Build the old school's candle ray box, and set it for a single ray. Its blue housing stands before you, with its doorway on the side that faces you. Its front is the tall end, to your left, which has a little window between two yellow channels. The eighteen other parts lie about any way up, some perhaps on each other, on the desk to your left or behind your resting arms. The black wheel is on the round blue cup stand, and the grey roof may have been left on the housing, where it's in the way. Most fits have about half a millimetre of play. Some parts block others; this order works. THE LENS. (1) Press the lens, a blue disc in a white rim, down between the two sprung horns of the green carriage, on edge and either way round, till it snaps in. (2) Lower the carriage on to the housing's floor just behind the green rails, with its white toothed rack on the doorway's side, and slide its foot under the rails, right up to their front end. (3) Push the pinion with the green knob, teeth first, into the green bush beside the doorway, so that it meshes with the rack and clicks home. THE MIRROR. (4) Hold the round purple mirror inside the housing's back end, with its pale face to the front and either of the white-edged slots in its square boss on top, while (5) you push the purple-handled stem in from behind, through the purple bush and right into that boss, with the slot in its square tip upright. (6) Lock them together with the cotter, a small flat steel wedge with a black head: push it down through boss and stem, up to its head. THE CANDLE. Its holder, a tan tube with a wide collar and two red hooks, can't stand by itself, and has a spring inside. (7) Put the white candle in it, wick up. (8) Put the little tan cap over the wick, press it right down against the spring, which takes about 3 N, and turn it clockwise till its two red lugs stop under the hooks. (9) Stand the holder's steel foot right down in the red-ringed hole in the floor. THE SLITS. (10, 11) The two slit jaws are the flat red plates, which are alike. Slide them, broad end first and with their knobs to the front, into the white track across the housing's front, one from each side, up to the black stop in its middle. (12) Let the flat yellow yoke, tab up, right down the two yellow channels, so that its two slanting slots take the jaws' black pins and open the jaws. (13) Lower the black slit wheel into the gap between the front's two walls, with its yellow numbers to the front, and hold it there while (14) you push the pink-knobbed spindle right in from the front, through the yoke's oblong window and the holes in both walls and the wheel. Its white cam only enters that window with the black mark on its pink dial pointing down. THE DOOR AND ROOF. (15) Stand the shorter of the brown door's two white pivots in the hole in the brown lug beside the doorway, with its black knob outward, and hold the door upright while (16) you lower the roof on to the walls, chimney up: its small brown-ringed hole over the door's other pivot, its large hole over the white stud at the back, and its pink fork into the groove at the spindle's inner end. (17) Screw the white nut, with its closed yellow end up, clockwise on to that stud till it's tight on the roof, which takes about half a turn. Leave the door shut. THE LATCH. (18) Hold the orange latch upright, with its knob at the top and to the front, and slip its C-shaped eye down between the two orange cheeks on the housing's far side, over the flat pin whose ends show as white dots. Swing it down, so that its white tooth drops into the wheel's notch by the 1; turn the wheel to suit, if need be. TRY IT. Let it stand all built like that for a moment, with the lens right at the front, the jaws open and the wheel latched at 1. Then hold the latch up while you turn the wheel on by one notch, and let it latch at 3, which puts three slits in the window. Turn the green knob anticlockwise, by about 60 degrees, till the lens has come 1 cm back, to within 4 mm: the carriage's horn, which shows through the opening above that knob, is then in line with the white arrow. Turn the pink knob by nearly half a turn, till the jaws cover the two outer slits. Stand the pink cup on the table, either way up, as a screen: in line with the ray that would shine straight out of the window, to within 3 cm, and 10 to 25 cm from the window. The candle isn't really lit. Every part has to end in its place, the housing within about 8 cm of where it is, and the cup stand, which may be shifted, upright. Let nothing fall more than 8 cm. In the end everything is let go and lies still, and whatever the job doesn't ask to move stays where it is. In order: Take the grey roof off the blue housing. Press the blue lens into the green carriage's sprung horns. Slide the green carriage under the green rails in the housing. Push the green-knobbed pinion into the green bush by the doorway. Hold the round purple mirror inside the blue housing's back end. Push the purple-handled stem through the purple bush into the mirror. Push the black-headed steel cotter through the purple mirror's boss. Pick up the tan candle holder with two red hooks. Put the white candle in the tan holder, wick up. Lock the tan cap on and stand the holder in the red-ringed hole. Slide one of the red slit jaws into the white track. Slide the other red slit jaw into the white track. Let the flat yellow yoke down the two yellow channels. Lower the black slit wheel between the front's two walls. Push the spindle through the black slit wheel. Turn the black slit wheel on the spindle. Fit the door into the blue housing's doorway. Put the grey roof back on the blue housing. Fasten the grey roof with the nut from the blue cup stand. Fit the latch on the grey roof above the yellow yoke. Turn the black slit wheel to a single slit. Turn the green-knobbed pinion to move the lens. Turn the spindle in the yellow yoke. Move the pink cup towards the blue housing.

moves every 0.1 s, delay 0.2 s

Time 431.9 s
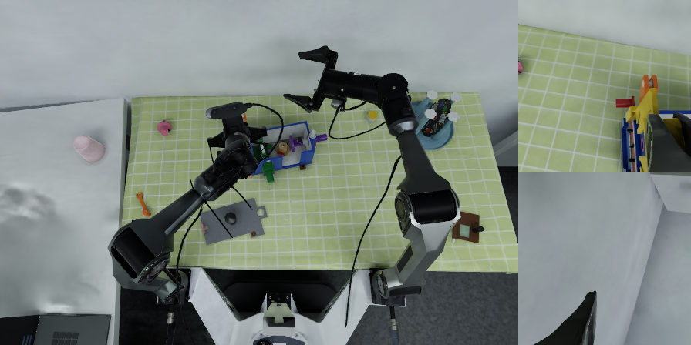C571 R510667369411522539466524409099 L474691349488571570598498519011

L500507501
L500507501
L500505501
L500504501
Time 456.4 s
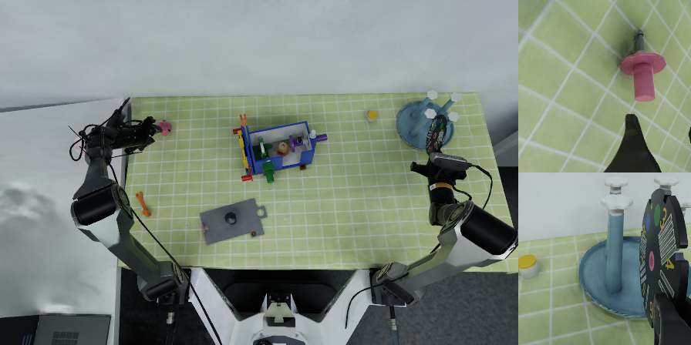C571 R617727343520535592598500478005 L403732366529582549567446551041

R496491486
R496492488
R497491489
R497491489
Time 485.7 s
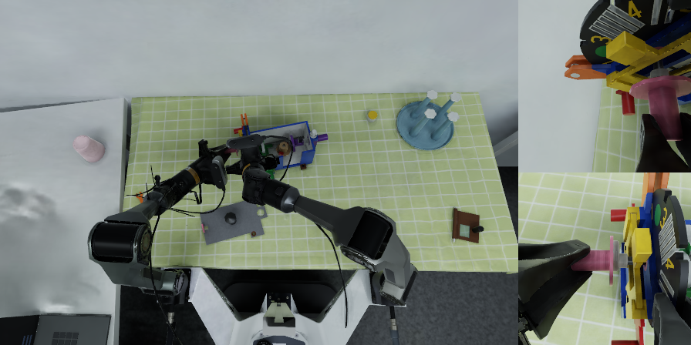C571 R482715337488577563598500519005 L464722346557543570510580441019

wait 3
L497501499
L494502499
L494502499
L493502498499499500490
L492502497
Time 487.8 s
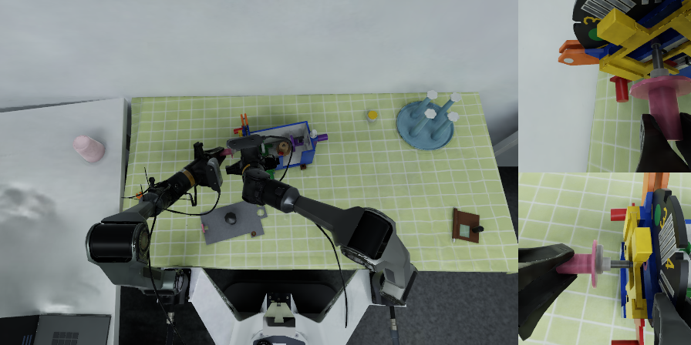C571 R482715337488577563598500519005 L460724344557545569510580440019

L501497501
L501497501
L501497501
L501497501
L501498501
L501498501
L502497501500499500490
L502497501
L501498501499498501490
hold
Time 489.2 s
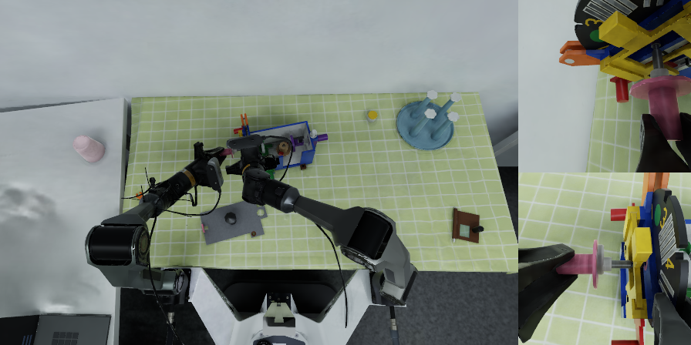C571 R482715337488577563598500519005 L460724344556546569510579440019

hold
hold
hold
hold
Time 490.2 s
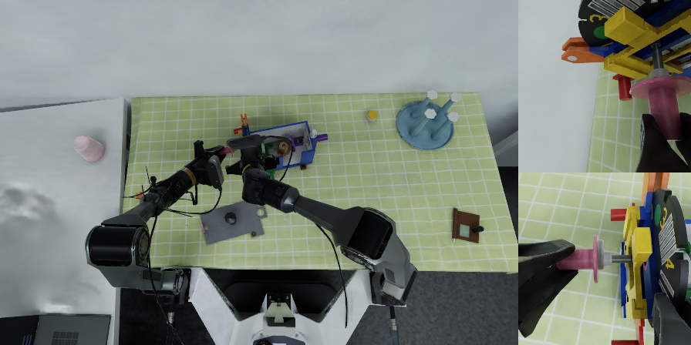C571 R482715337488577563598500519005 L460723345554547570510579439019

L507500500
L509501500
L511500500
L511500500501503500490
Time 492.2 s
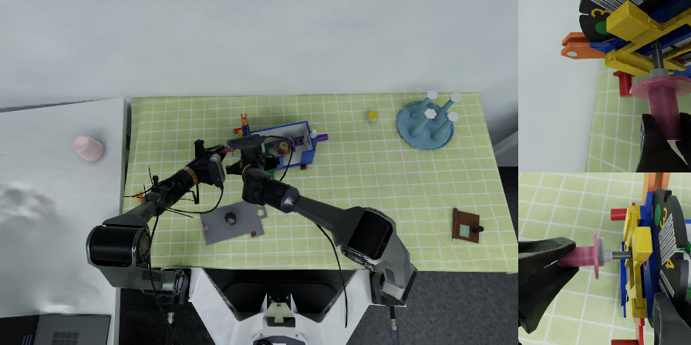C571 R482715337488577563598500519005 L460724346552548571511578439019

L509496492502506499490
L509496493502505499490
L509496494502505499490
L509496494502505499490
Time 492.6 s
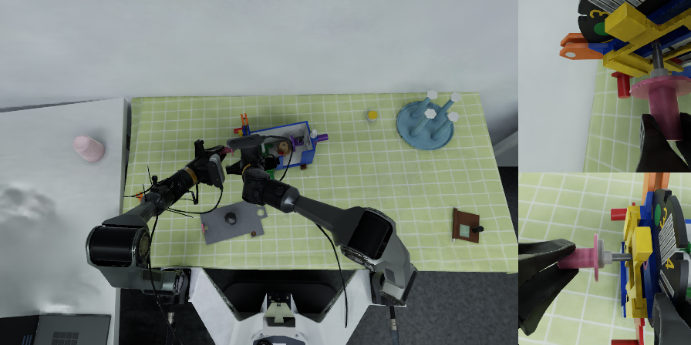C571 R482715337488577563598500519005 L460724346553548570511578438020

L509496494502505499490
L509496494502505499490
L508496495502504499490
L508497495502504498490
L508497496502503498490
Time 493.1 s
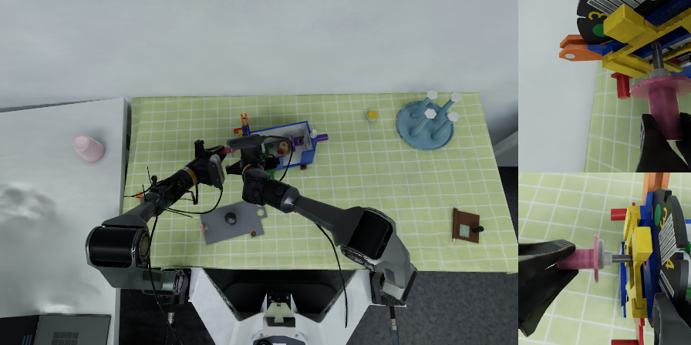C571 R482715337488577563598500519005 L460724345553548570510578438020

L508497496502503499490
L507497497502503499490
L507497497501503499490
L507497497501503499490
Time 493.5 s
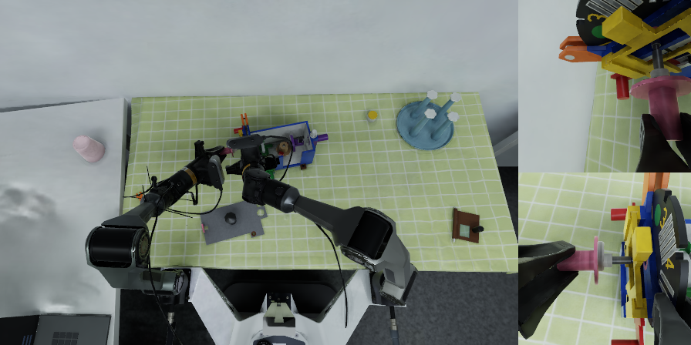C571 R482715337488577563598500519005 L460723345553548570510578439020

L507497497501503498490
L507497497501503498490
L507497497501503499490
L507497497501502499490
L507497497501502499490
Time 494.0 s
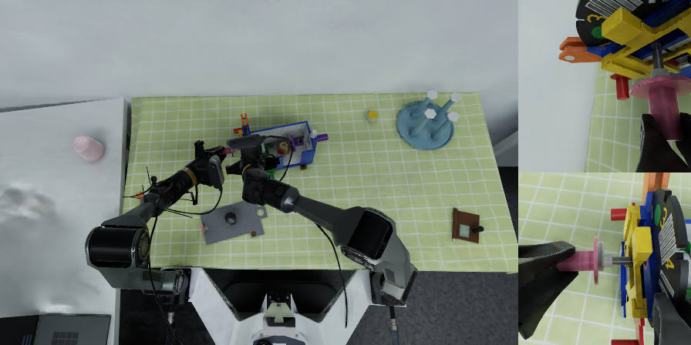C571 R482715337488577563598500519005 L460723345554548570510578438020

L508498497501503499490
L509497497501504499490
L510498497501504498490
L511498497501504498490
L511497497502505499490
L510497497502505499490
L510497497501504499490
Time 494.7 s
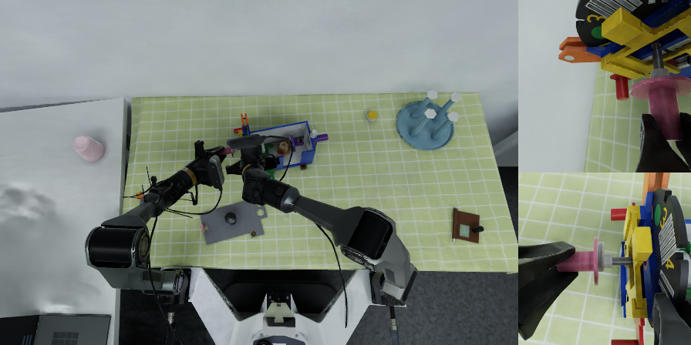C571 R482715337488577563598500519005 L460723345554548569510578438020

L510497497501504499490
L510498498501504498490
L510497498502504499490
L510497498502504499490
L510497498502504499490
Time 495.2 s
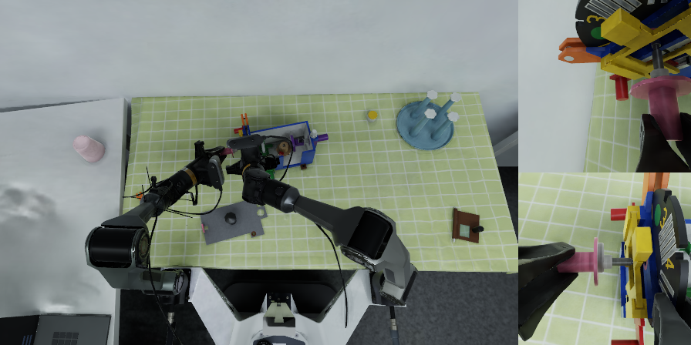C571 R482715337488577563598500518005 L461723345554548569510578438020

L510497498502504499490
L510497498502504499490
L510497498502504499490
L510497498501504499490
L510497498501504499490
L509496499502503498490
L508494500502502499490
L509495499502503499490
L509495499502503499490
L509495499502502499490
L509495499502502499490
L509495499502503499490
L509495499502503498490
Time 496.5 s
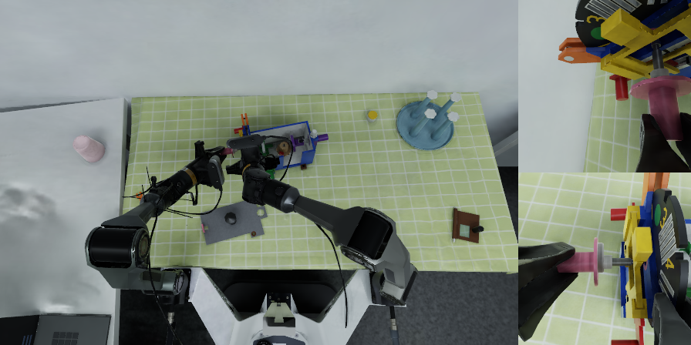C571 R482715337488577563598500518005 L461723345554548569510578438020

L508495499501503498490
L508495499501503498490
L508495499502502498490
L508495500502503499490
L508495500502503499490
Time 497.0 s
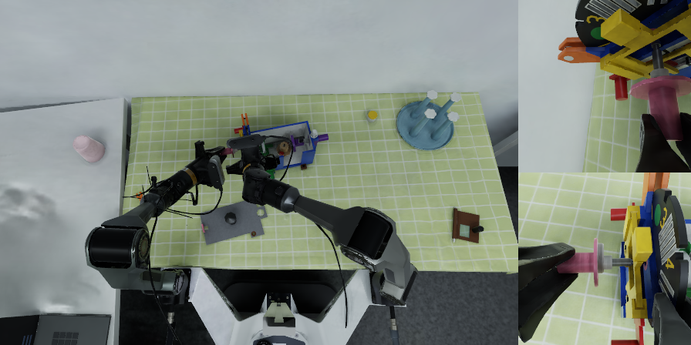C571 R482715337488577563598500518005 L461723345554548569511578438020

L508495499502503499490
L508495499502503499490
L509495500502503499490
L509495501502504499490
L509495501502504499490
L510495501502505498490
L510495501501504498490
L510496501501504498490
L510496500501504498490
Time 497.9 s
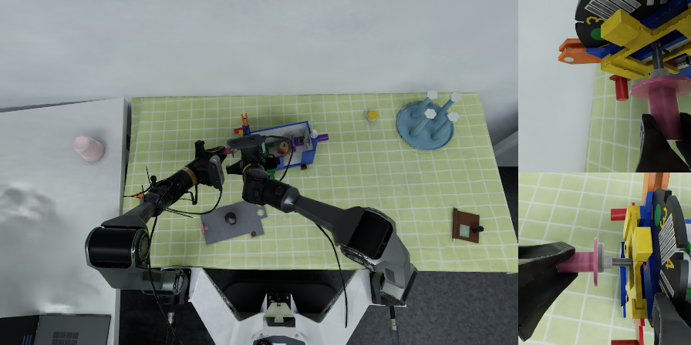C571 R482715337488577563598500518005 L461723345554548569509578438020

L510495500502503498490
L510496500502503498490
L510496500502503498490
L510496500502503498490
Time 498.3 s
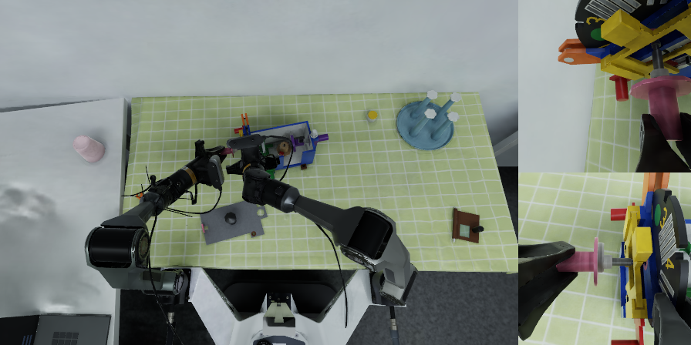C571 R482715337488577563598500518005 L461723345555548568509578438020

L510496500501503498490
L510496500501503498490
L510496500501503497490
L510496500501503497490
L510496500501503497490
L510496500501503497490
L510496500502503497490
L509495500502503496490
L509495500502504495490
L509495500502504495490
L509494500502503494490
L509494500502503494490
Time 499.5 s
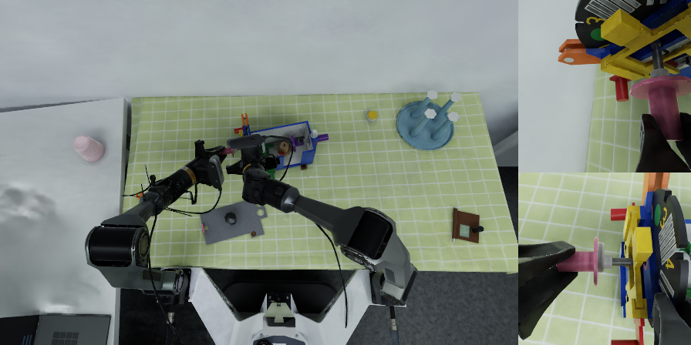C571 R482715338488577563598500518005 L461723345555548568509578438020

L509494500502503495490
L509493500502503496490
L509493500502503496490
L509493500502503496490
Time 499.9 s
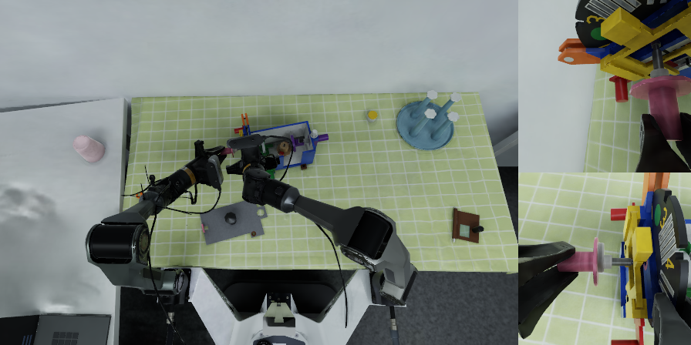C571 R482715338488577563598500518005 L461724345556547568510578438020

L509493500502503496490
L509493500502503496490
L509493500502503496490
L509493500502503496490
L509493500502503496490
L509493500502503496490
L509493500502503496490
L509493500502503497490
L509493500502503497490
L510493500502502497490
L512493501501502498490
L514493500501502497490
L513493500502503497490
L512493500502503498490
L512493500502503498490
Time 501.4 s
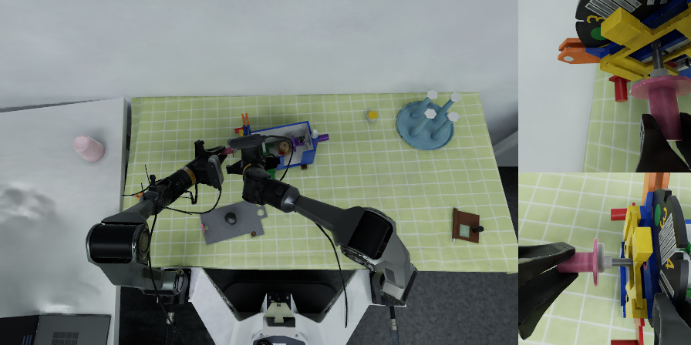C571 R482715338489577563598500518005 L461724345557547568511577438020

L512493500502503498490
L512493500502503498490
L511493500502503498490
L511493500502503498490
L512493500502503498490
L512493500502503498490
L511493500502503498490
L511493500502503497490
L512493500502503497490
L512493500502503497490
L511493500502503498490
L512493500502504498490
L512493500502503497490
L512493500502503497490
L512493500502503497490
L512493500502504498490
L512493500502504498490
L511493500502503497490
L511493500502503497490
L511493500502503498490
L511493500502503498490
L512493500502503498490
L512493500502503497490
L510492500503504497490
L510492500503504497490
R500499501498500500496 L509491501503504496490
R502498502496500499496 L508490501503505496490
R502497503494500499496 L507490501503505496490
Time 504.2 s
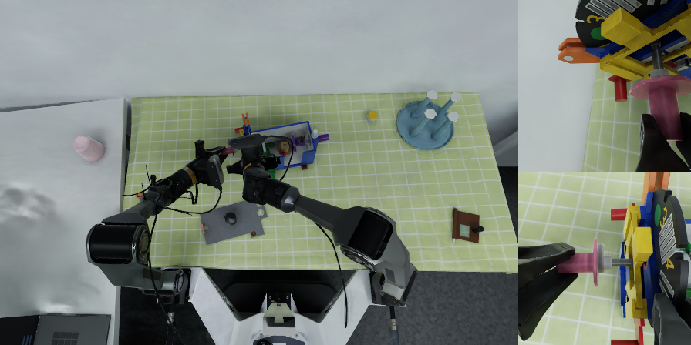C571 R482715338489577563598500518005 L461724345556547568511577437020

R501496503493500499496 L506490501502504496490
R501496503492500498496 L507491501504503496490
R501497503492500498496 L507491502506503497490
R501497503492500498496 L508492502508502497490
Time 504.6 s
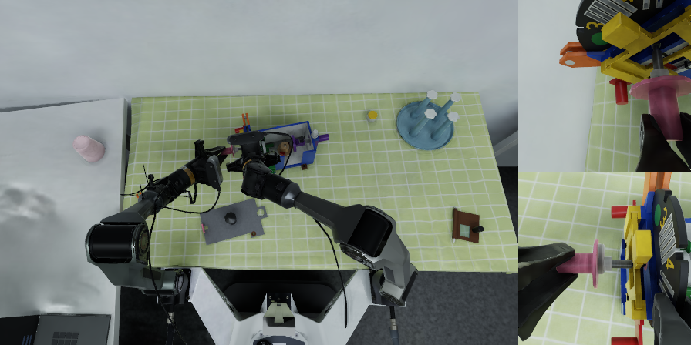C571 R482714338489580558598500518005 L461723345559546567509578438020

R501497503492500498496 L508492501509502497490
R501497503492500498496 L508492501509501497490
R501497503492500499496 L508492502509501497490
R502498502494500499496 L508492501509502497490
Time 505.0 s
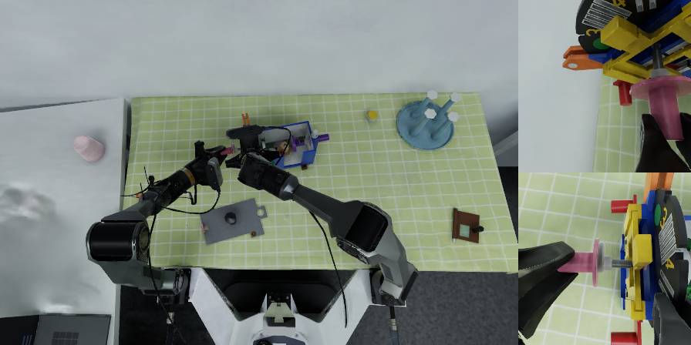C571 R482713339491585552598500518005 L461723345559543569508581443020

R502499502496500500496 L508492502510502498490
R501500501 L508492502510502498490
L508492502510502498490
R502500501 L508492501510501498490
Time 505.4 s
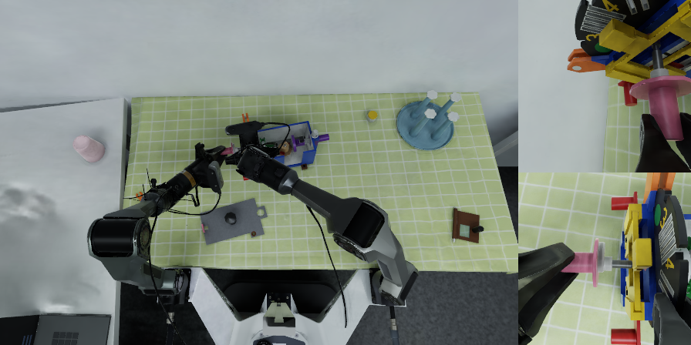C571 R482713339491588547598500518005 L461723345559538572507586449020

L508492501510501498490
L508492502510502498490
L507492502510502499490
L507492502511502499490
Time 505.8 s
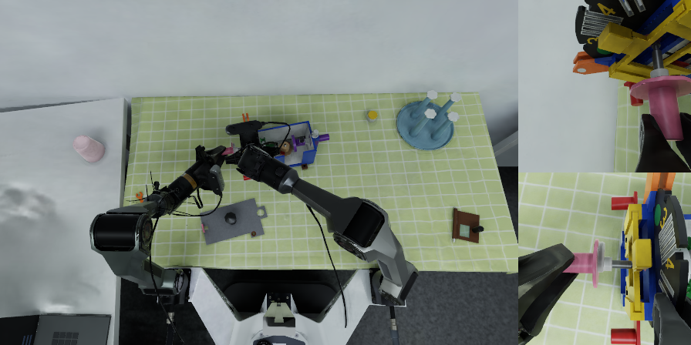C571 R482713339491588547598500518005 L462723345558532575506590456020

L505495500510501500490
L503495499507501499490
L502495499504501499490
L502495499
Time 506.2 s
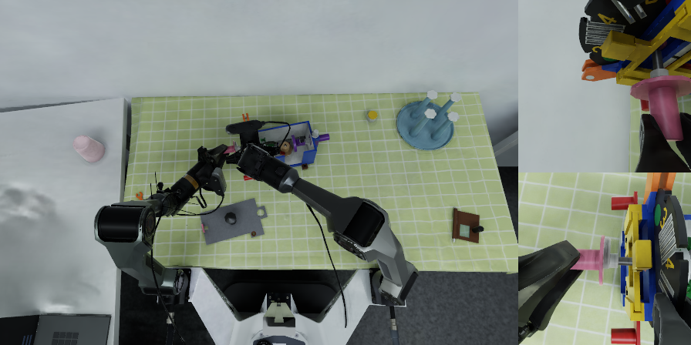C571 R482713339491588546598500519005 L463722346559525577505594465020

L502495499
L502495499
L502495499
L502496499
L502496499
L502496499
L502496499
L502496500
L502496500
L502496500
L502496500
L501496500
R500501499 L501496500
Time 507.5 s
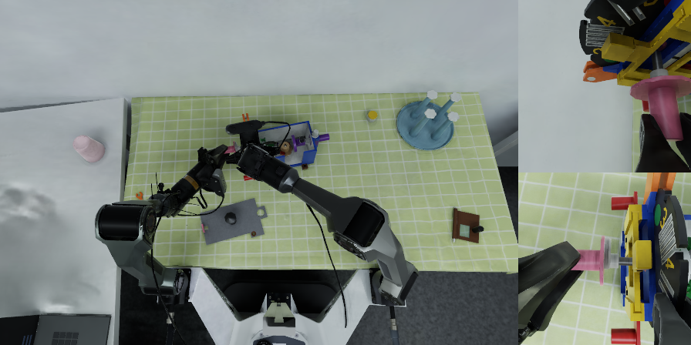C571 R482713339491588546598500519005 L463722346559524577505594466020

R500501499500499499496 L501496500
L501496501
L501496501502499498490
L502497501
L502496501
L502496501
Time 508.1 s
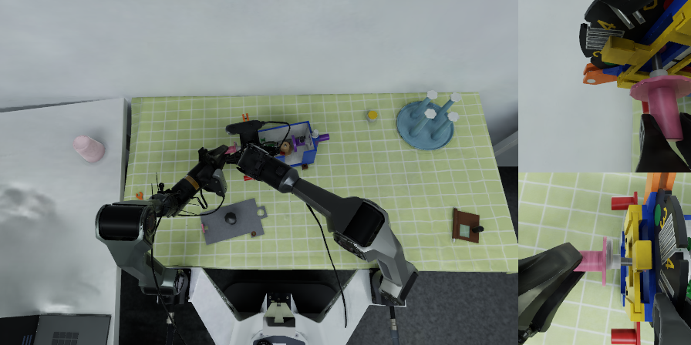C571 R482713339491588546598500519005 L464722345560524577505594466020

L501496501
L502497501502499498490
L502497501502499498490
L502497501502498498490
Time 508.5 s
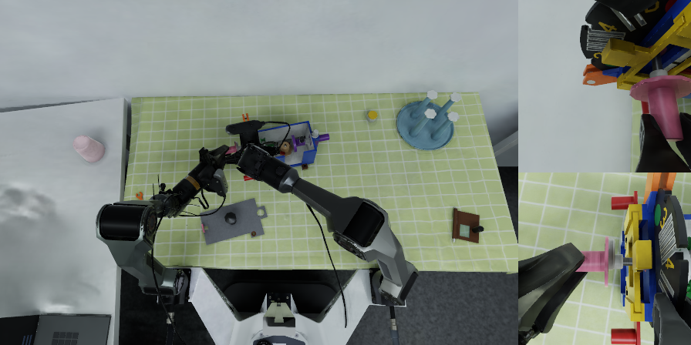C571 R482713339491588546598500519005 L464722345559524577506594466020

L501497501503499499490
L501497501503499499490
L501496501503499499490
L501497502
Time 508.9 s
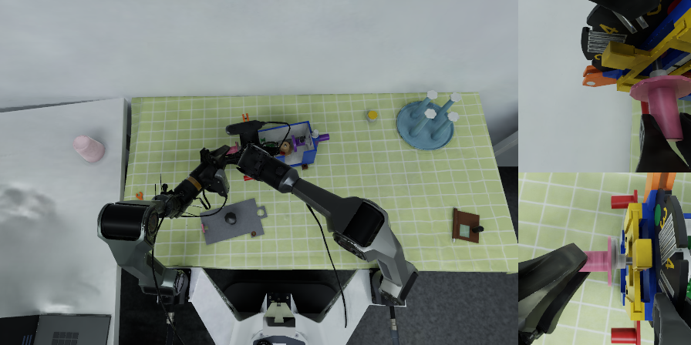C571 R483713339491588546598500519005 L465722345559524577507594466020

L501497502
L503497502
L504497502
L505497503
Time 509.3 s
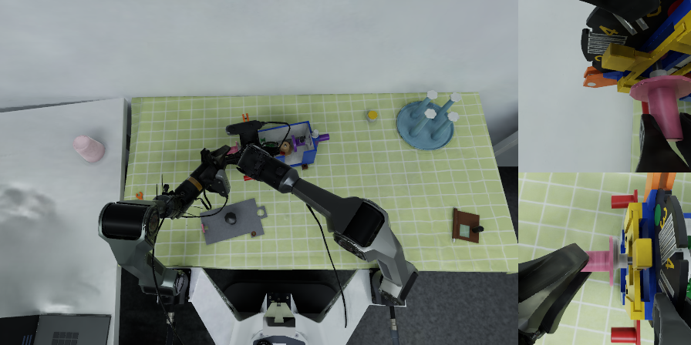C571 R483713339491588546598500519005 L465722345558523578507594467020

L506497503
L507496503
L506496503
L504497503
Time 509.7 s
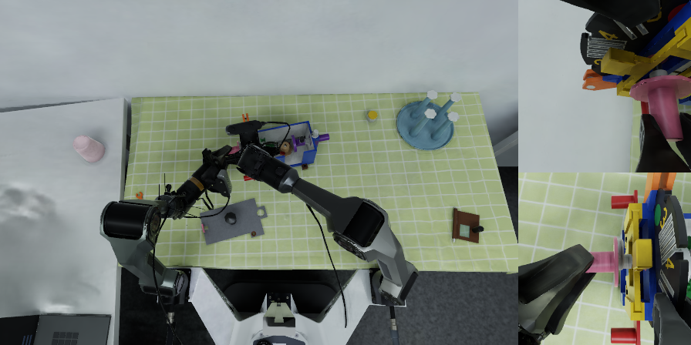C571 R482713339491588546598500519005 L466722345558523578508594467020

L503497503
L502496503
L502497502
L502497502
